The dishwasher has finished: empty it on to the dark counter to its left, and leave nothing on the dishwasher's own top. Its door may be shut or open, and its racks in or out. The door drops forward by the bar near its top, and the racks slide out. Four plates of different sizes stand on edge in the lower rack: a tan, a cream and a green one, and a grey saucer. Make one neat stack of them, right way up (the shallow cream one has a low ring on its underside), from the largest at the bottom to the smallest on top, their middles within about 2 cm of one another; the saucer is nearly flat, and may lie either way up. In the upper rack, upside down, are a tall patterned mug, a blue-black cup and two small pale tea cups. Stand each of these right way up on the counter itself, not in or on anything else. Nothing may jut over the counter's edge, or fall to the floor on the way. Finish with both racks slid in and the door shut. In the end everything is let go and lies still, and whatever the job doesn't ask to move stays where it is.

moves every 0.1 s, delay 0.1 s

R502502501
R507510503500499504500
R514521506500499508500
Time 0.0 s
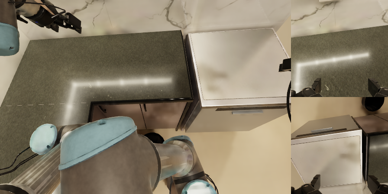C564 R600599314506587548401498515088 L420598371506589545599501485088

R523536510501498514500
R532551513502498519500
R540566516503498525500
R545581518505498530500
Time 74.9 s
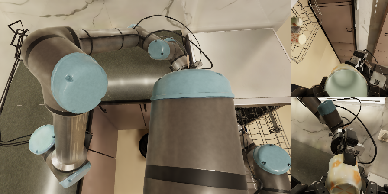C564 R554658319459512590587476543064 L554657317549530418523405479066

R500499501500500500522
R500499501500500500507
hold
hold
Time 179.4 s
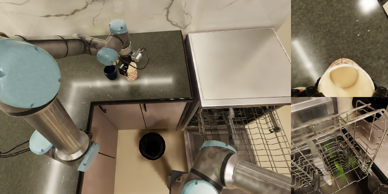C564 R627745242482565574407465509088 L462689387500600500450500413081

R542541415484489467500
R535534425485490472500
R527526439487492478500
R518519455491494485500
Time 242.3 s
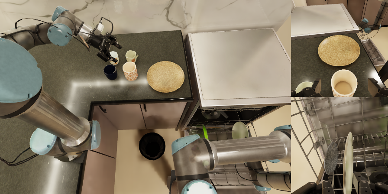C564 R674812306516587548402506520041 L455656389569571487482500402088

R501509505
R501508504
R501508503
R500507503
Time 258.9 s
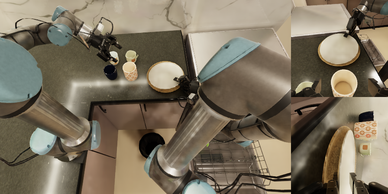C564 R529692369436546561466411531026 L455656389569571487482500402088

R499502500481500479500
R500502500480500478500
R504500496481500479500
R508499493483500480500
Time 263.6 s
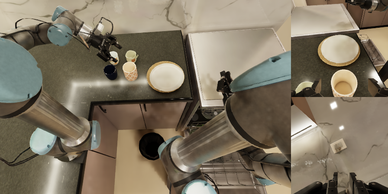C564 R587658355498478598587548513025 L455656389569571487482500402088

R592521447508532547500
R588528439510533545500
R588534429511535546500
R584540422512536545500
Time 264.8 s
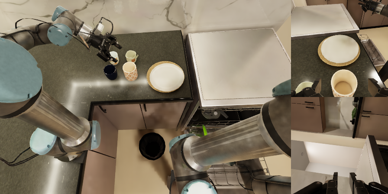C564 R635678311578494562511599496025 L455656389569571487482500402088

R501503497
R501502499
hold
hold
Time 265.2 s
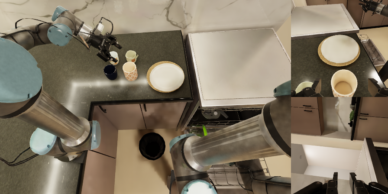C564 R636678310579494561510599496025 L455656389569571487482500402088

R501504502501500502500
R503513506502500505500
R506528512505501509500
R508548519507502515500
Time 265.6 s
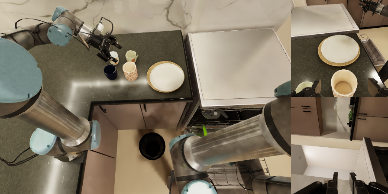C564 R636680311580496560507600498025 L455656389569571487482500402088

R508571526509504521500
R505595533510505526500
R497619539510507530500
R495598531507506524500
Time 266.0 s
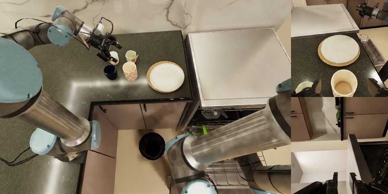C564 R639698317582505558489599506025 L455656389569571487482500402088

R484614532506507525500
R470630530505509526500
R473607523503507521500
R458626520502509523500
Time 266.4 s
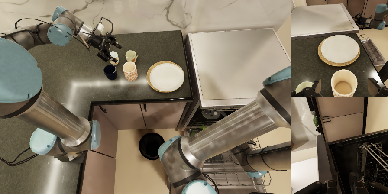C564 R636723324582518554471595512025 L455656389569571487482500402088

R444640512500510523500
R452613507500509518500
R439626498499510518500
R453592496499508512500
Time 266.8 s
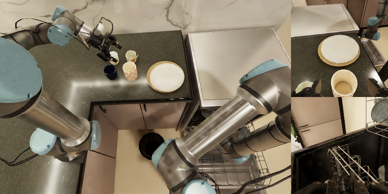C564 R623756328581534547454587517025 L455656389569571487482500402088

R441605486497509512500
R432614475496510512500
R443592477496508509500
R438596467495509508500
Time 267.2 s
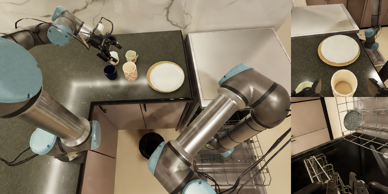C564 R611779326581542541447583519025 L455656389569571487482500402088

R438591459495508507500
R439586454495508505500
R445575454495507504500
R458557462496506502500
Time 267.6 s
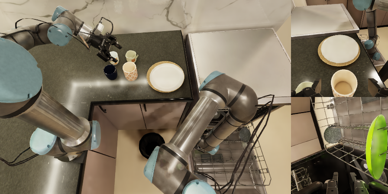C564 R594803316581550532443580520025 L455656389569571487482500402088

R472537474498504501500
R484521484
R492510492
R496505497
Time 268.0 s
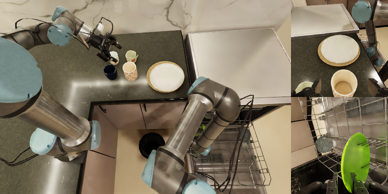C564 R588812309581551529443580520025 L455656389569571487482500402088

R498502499
hold
hold
hold
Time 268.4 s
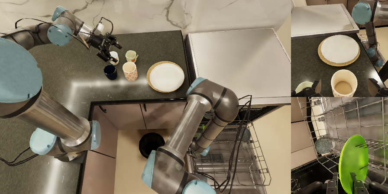C564 R587813309581551528443580520025 L455656389569571487482500402088

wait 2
R506502501499499501515
R511504502499499502515
R516507502499499502515
R515506502500499502515
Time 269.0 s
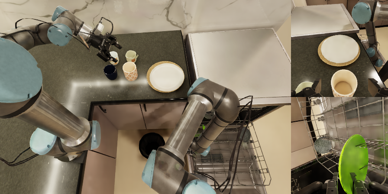C564 R588813309581552529442579520038 L455656389569571487482500402088

R516506502
R515507501500499502500
R514507501
R512506501
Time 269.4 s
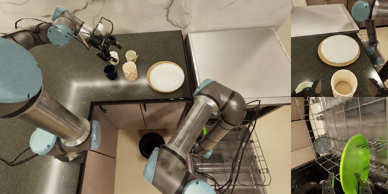C564 R592815310580553530441578519040 L455656389569571487482500402088

R511506501
R510506502
R509506502
R509506503
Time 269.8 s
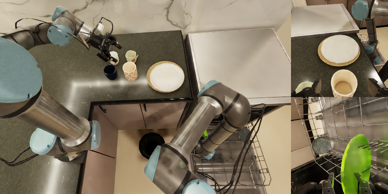C564 R594816310579553530440578519040 L455656389569571487482500402088

R508506502
R508506502
R507505502
R506505502
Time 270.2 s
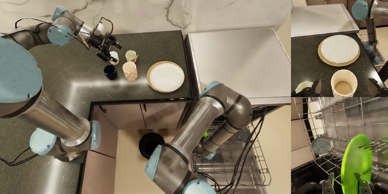C564 R596817311579553530440578519040 L455656389569571487482500402088

R506504502
R505504501
R505504501
R504503501
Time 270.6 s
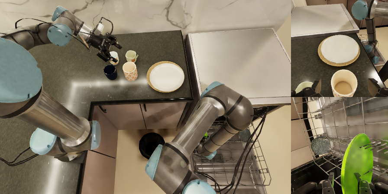C564 R598819312579553530440578519040 L455656389569571487482500402088

R504503501
R504503501
R504503500
R504503500
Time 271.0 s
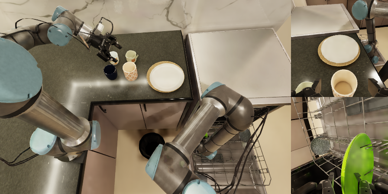C564 R599819312579553530440578519040 L455656389569571487482500402088

R503503500
R503503500
R503503500
R503503501
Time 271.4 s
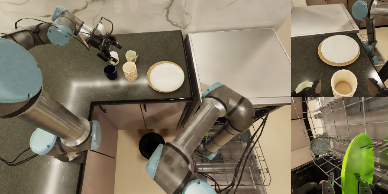C564 R600820312579553530440578519040 L455656389569571487482500402088

R503503501
R503502500
R502502500
hold
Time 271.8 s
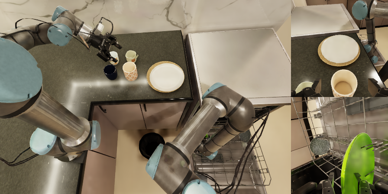C564 R600820313579553530440578519040 L455656389569571487482500402088

hold
hold
R500500499500500500460
R500500499500500500460
R500500500500500500460
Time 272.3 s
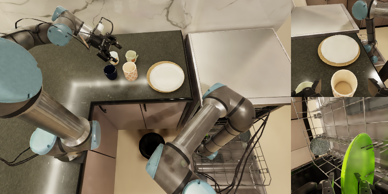C564 R601820312579553530440578519040 L455656389569571487482500402088

hold
R500500500500500500474
R500500500500500500488
R500499500500500501492
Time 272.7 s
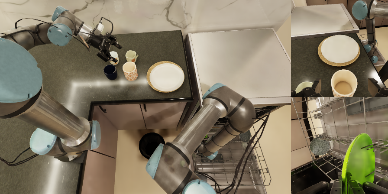C564 R601820312579553530440578519009 L455656389569571487482500402088

R500499500500500500492
R500499500500500500492
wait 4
R501494500
R501489500
R500484501
R500480501
R500477501
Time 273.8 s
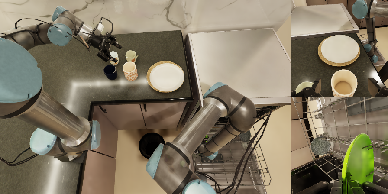C564 R600818312579554530440578519009 L455656389569571487482500402088

R500476501
R499476501
R499476501
R499475501
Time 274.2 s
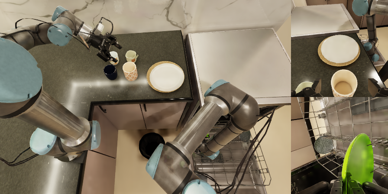C564 R601813312579554529440578519009 L455656389569571487482500402088

R499475501
R499475501
R499475501
R499475501
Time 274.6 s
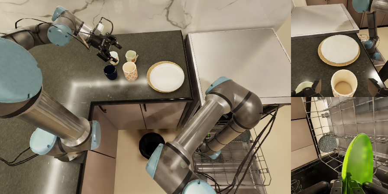C564 R600807312579554529440578519008 L455656389569571487482500402088

R499479501
R499485501
R499491501
R499496501
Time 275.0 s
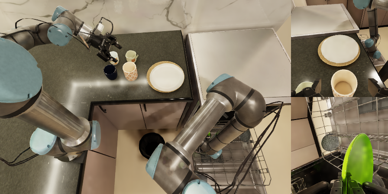C564 R600802312579553529440578519008 L455656389569571487482500402088

R499498501
hold
hold
hold
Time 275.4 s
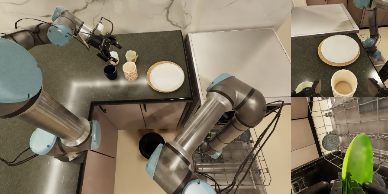C564 R600800312579553530440578519008 L455656389569571487482500402088

hold
R507494502500499499492
R525474504502499495492
R552442506503498489492
R581402502503498480492
R572413500503498482492
R589382488501499474492
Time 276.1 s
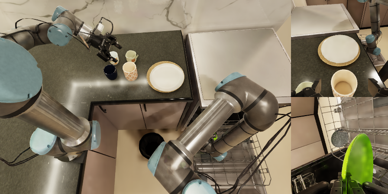C564 R613786314583545532448583520008 L455656389569571487482500402088

R567408487500499479492
R581376472497500470492
R562403475497501476492
R572370457492502468492
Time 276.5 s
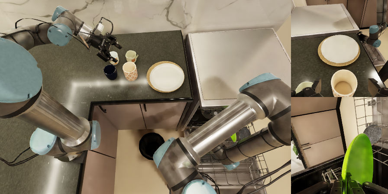C564 R631760309591527533466592519008 L455656389569571487482500402088

R553398464493502475492
R557369447488504467492
R541399457490504474492
R540378444485506468492
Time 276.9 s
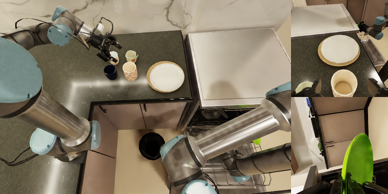C564 R644736301595510530486598514008 L455656389569571487482500402088

R527408456488505476492
R524396448484507472492
R517399448483508473492
R512412454484508476492
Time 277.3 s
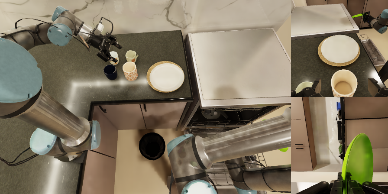C564 R651711289596491526509600503008 L455656389569571487482500402088

R507436466488506483492
R503461479492504489492
R501479488495503494492
R501490494498501497492
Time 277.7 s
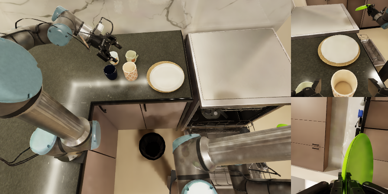C564 R653694280595479523524597491008 L455656389569571487482500402088

R500495497
R501497498
hold
hold
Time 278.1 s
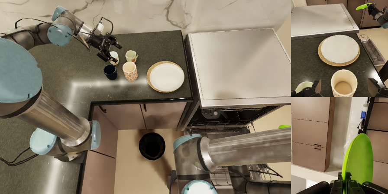C564 R653692279595477523526596489008 L455656389569571487482500402088

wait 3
R499500503499500500492
R498496511498497498492
R496489524495493495492
R492481540493488492492
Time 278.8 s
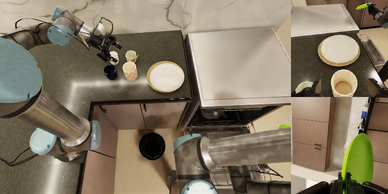C564 R653691280594477523526596489008 L455656389569571487482500402088

R487472558490483487492
R479465574487478483492
R469458589484474478492
R457453601481470473492
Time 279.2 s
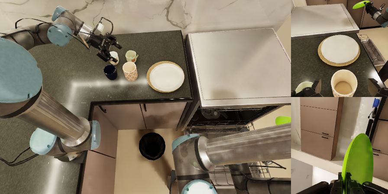C564 R650684295587470540539591485008 L455656389569571487482500402088

R442450610479467468492
R451461586483474474492
R438461589483473470492
R424462591482471466492
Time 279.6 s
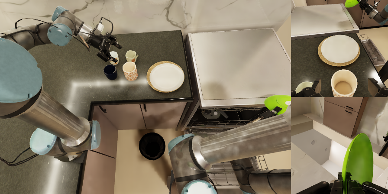C564 R641674316568461562560578483008 L455656389569571487482500402088

R404461599480467458492
R419470578484473466492
R405473577484472460492
R393478574484470455492
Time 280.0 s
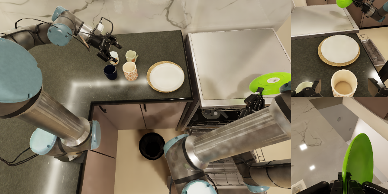C564 R620664341534458584585552492008 L455656389569571487482500402088

R412485557488476463492
R398489556488473457492
R387495551488471451492
R373502548489468443492
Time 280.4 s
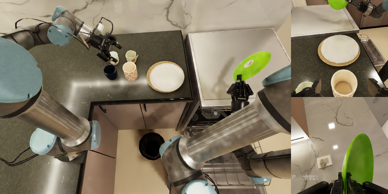C564 R599661355504461592597524506008 L455656389569571487482500402088

R398504535492474453492
R396510528493473449492
R397517521495472446492
R394523516497469440492
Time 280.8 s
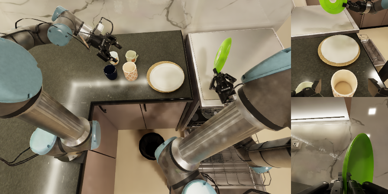C564 R572661365468476592594484529008 L455656389569571487482500402088

R396529510499468435492
R405534504501467434492
R418535500503468434492
R432535497505469436492
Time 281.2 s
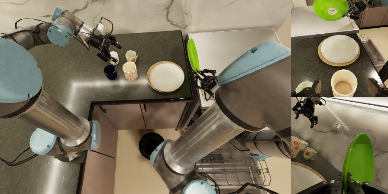C564 R544669369437508578558439554008 L455656389569571487482500402088

R446532496506470439492
R459528496507472443492
R471523497508474447492
R480518498508477452492
